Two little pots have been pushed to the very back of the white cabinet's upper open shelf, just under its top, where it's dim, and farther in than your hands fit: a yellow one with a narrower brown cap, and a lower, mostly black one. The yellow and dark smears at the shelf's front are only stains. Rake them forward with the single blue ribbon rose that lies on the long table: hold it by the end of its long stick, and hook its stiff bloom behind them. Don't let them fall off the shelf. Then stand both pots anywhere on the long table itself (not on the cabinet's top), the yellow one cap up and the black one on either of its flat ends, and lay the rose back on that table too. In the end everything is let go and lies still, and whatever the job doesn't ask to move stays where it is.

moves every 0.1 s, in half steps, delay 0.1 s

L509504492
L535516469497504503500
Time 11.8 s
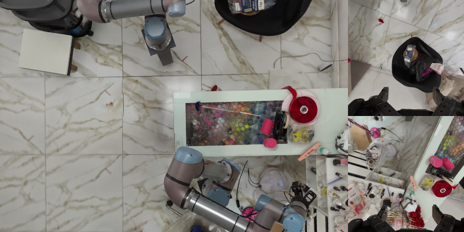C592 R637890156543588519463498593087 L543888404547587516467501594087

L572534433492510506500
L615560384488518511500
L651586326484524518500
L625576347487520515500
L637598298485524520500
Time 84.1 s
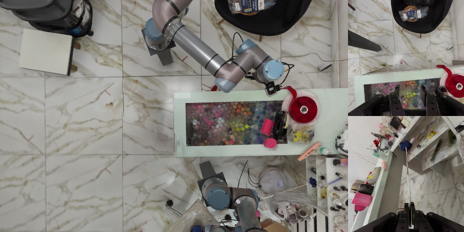C592 R608996122553546571512579440006 L584897289500600499600500492043

R505456523516486451495
R506462521517488455495
R510462522517488455495
R510460522517488455495
R510464520515490459495
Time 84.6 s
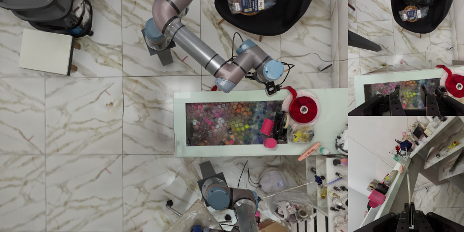C592 R608989125556527578535578448006 L584897289500600499600500492043

R510462522516488457495
R509462524517488455495
R510466522515488459495
R509464524516488457495
R509462524517488455495
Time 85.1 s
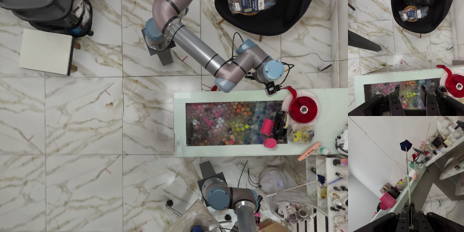C592 R609984128555508583555572457006 L584897289500600499600500492043

R508466521515490459495
R510464522516488457495
R509464524516488457495
R508466521515488461495
R507476517512492470495
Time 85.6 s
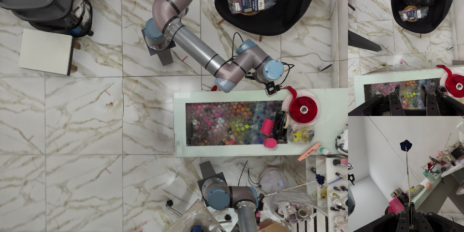C592 R611978132549487586574559467006 L584897289500600499600500492043

R505484510508494482495
R503492505506498489495
R501496503
hold
R501500504500498500495
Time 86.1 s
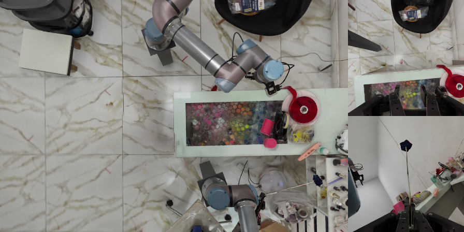C592 R611976133546481587579554470006 L584897289500600499600500492043

R501500517494490500495
R500502538485482499495
R497502562477470499495
R493502586468458496495
R487502611460446493495
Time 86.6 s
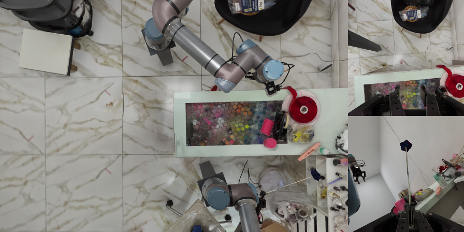C592 R611976137540484590581552473006 L584897289500600499600500492043

R477504631451436488495
R465504646447426483495
R451504657442420477495
R437504662440414470495
R422504664440412464495
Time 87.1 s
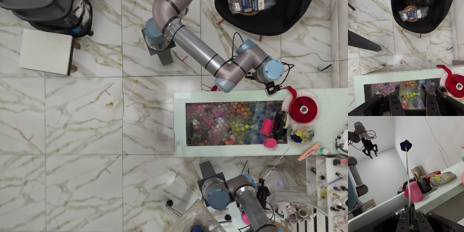C592 R608976157507506600590542491006 L584897289500600499600500492043

R408504661443410456495
R396502653446408451495
R387502642452410447495
R383500628459412445495
R381498613465418445495
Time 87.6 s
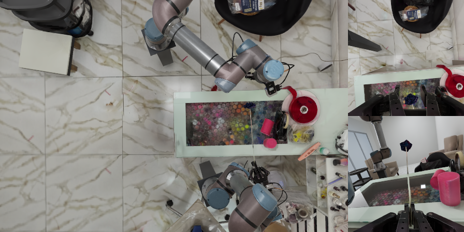C592 R595976180467537587594523526006 L584897289500600499600500492043

R385498597471424447495
R392496581478432451495
R405496566484442457495
R421496550488454465495
R443498534492466474495
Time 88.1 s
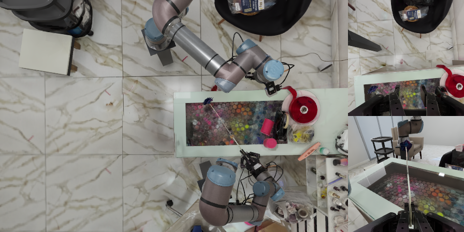C592 R578976195451560563581505558006 L584897289500600499600500492043

R462500521495478482495
R479500512497488489495
R490500505497494495495
R495500503
hold
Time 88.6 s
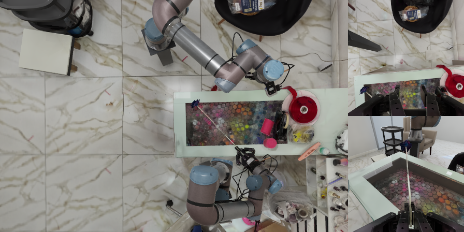C592 R573976198449565556574500567006 L584897289500600499600500492043

hold
hold
hold
R503512499
R503520499
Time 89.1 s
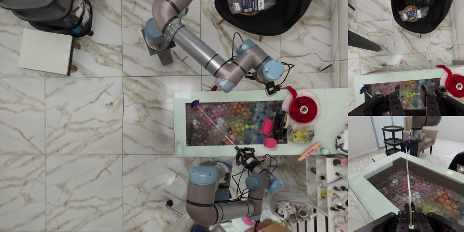C592 R572976198449566555574500568006 L584897289500600499600500492043

R501528498
R498530499
R498530499
R498530499
R500528500
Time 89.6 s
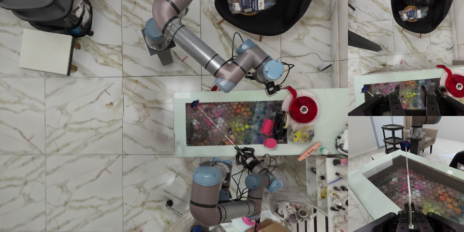C592 R573979198449566555574500568006 L584897289500600499600500492043

R500526500
R500524500
R500522500
R498518499
R498516499
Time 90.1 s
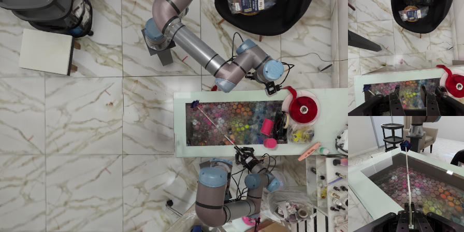C592 R573983198449566555574500568006 L584897289500600499600500492043

R498514499
R498514499
R500512500
R500512500
R500510500
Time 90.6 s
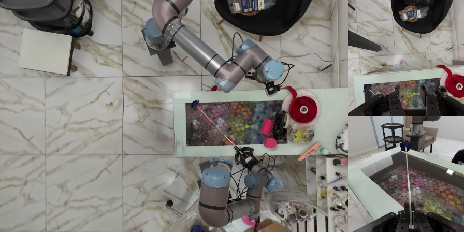C592 R573985198449566555574500568006 L584897289500600499600500492043

R500510500
R498510499
R498508499
R498508499
R500508500
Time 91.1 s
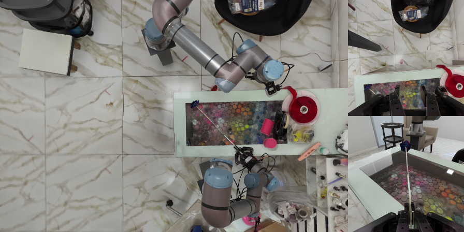C592 R573987198449566555574500568006 L584897289500600499600500492043

R500508500
R500510500
R498510499
R498510499
R498506499
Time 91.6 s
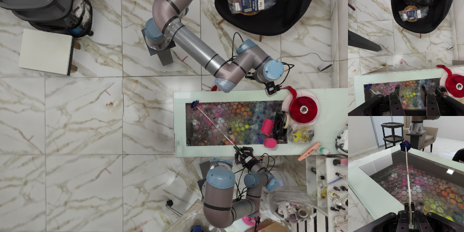C592 R573988198449566555574500568006 L584897289500600499600500492043

R500504500
hold
hold
hold
R500500500502500501540
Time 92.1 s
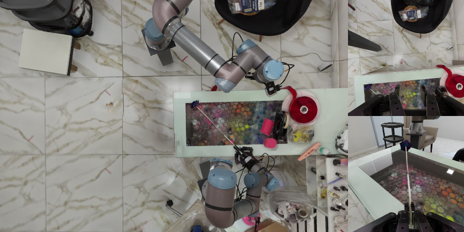C592 R573988198449566555574500568006 L584897289500600499600500492043

R500500500502500501540
R499500502502500501540
R499500502500500500540
R497500501500500500533
R498500499500500500517
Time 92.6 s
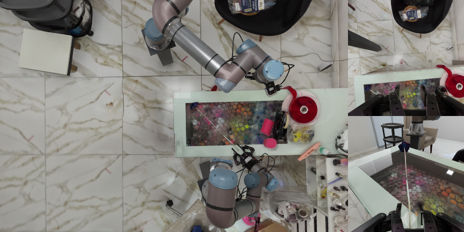C592 R573988198449566556574500568040 L584897289500600499600500492043

R498488499500500500505
R500476500500500500505
R500464500
R503464499
R503460499
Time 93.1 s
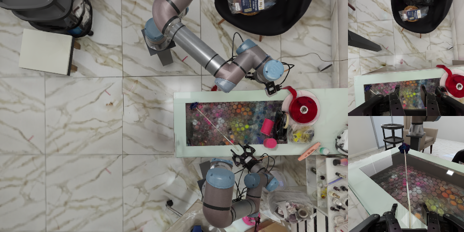C592 R572986198449565556574500568051 L584897289500600499600500492043

R503458499
R503454499
R503460499
R503458499
R503458499
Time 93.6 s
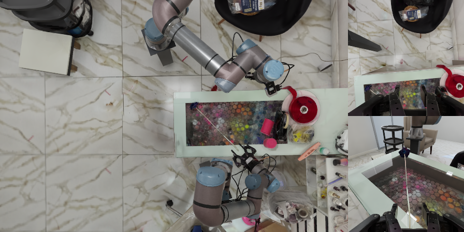C592 R572980198449565556574500568051 L584897289500600499600500492043

R503454499
R503460499
R503470499
R503482499
R503490499
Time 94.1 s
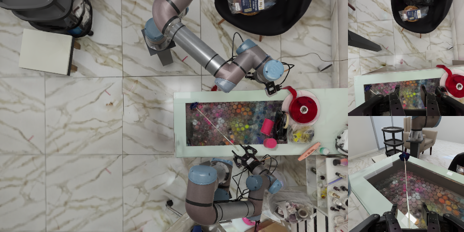C592 R572974198449565556574500568051 L584897289500600499600500492043

R503496499
hold
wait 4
R509500499498504499500
R532494493492516498500
R566484484487536496500
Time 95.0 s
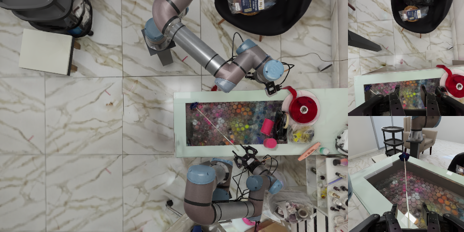C592 R573973198449566556574500567051 L584897289500600499600500492043

R606472471478558495500
R643456454473580493500
R669442433471600493500
R685426410470616495500
R686414392473624493500
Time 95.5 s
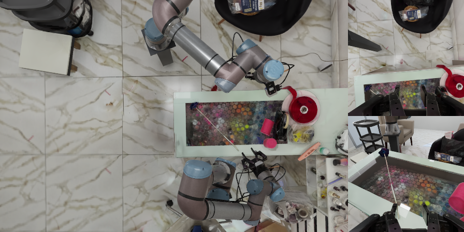C592 R589969193470574561591504541051 L584897289500600499600500492043

R678404379477628495500
R660400375481624494500
R636402380485612493500
R606412393491596495500
R575432417496572494500
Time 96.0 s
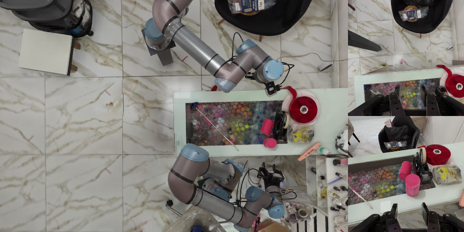C592 R614956176511581557598502478051 L584897289500600499600500492043

R547454446497548497500
R525472468499528497500
R514484483499514497500
R507492492500506500500
R503496497
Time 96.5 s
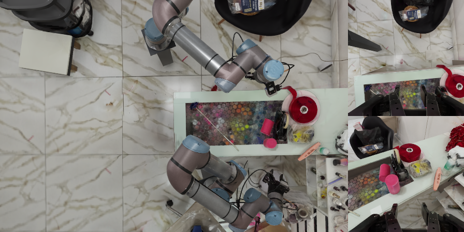C592 R622949167526582551589500455051 L584897289500600499600500492043

hold
hold
R503500499
R508502494500502500500
R517502487500504500500
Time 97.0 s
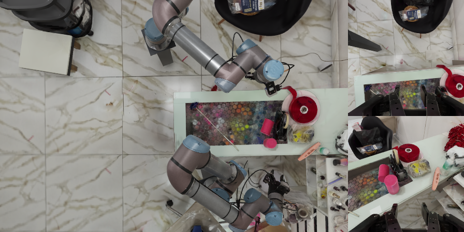C592 R622948167526582551589500454051 L584897289500600499600500492043

R531504476498508499500
R545508464498510499500
R562510453496514501500
R573516442496518501500
R587520432496520501500
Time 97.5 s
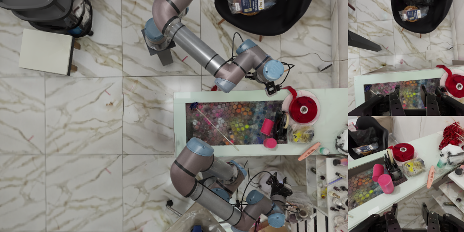C592 R627949163529583549587499450051 L584897289500600499600500492043

R598526424494524500500
R609532417494526500500
R617538412494528498500
R624546408494532498500
R629556405497534497500
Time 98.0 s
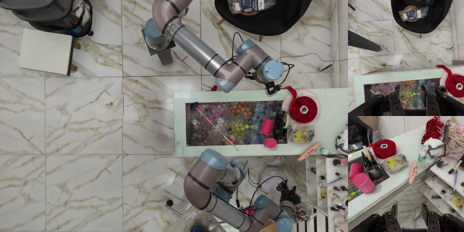C592 R642953151534584542579498439051 L584897289500600499600500492043

R632564404497536497500
R633574402497536495500
R632584404497538495500
R629592405498538493500
R626600410501540492500
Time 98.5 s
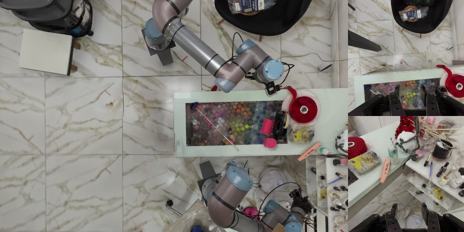C592 R662962136543584534567496425051 L584897289500600499600500492043

R620608415501540492500
R614614421503540490500
R603620428504540489500
R592622437504540489500
R581624444506540487500
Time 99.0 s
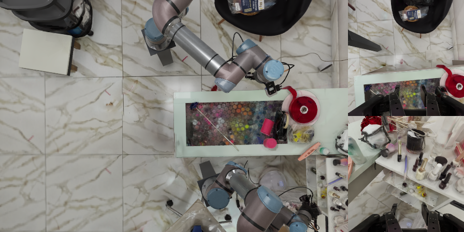C592 R682980122554581523547493412051 L584897289500600499600500492043

R570624453506538487500
R558624462507536485500
R547622471509536486500
R535618478509534484500
R524612485509532484500
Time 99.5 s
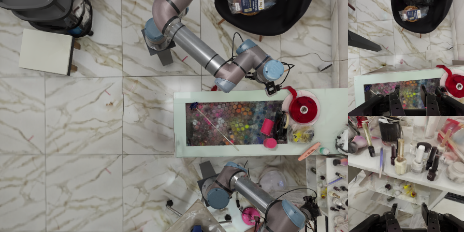C592 R691997116563577515530494405051 L584897289500600499600500492043

R516604490509528486500
R508596496509526486500
R502586501508524488500
R497576503508520488500
R494566506507518490500
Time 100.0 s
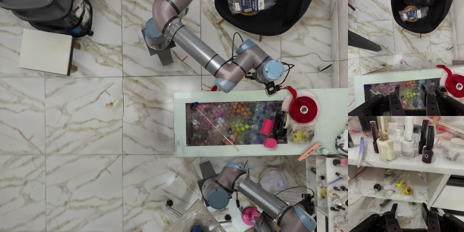C592 R694999114570571508515497401051 L584897289500600499600500492043

R492554506505514491500
R491542508504512493500
R494530506504508495500
R496520505501504496500
R496512505
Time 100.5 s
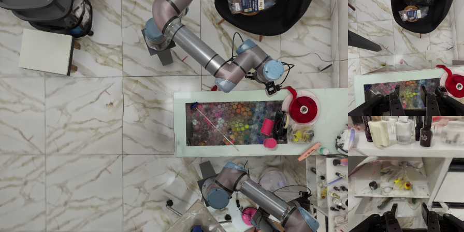C592 R693999115574567505507500400051 L584897289500600499600500492043

R499506504
R499502504
hold
hold
hold
